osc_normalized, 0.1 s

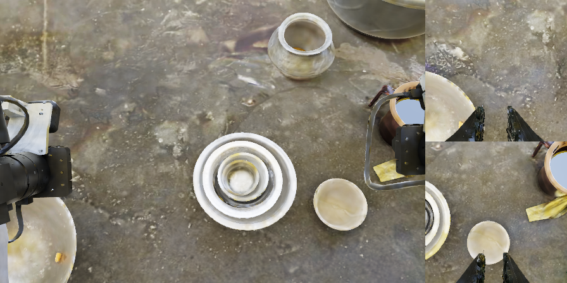R 274 -274 307, 49 0 -87, -1 -100 -1, 16. L 269 263 296, 46 -3 -89, -2 -100 2, 20. Camera 57 34 825, 42 -2 -91, -5 -100 0

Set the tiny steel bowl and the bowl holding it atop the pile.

done
